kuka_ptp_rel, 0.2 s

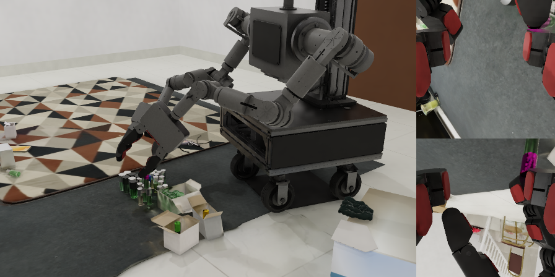R joints 122 -77 46 75 47 -36 -37, 625 -102 198, 55 63 -55, -82 52 -23, 106. L joints -123 -104 149 -68 -10 56 74, 633 -71 211, 47 -48 -74, -46 58 -67, 106. Camera 941 1679 947, -32 -88 -34, -94 34 0

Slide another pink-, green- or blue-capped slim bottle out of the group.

R: PTP_REL {A1 1.18, A2 -1.41, A3 -0.51, A4 -1.99, A5 -0.14, A6 0.29, A7 0.07}
L: PTP_REL {A1 -0.19, A2 0.68, A3 -0.56, A4 -0.01, A5 -0.29, A6 -0.20, A7 0.19}
L: GRIP(105.9)
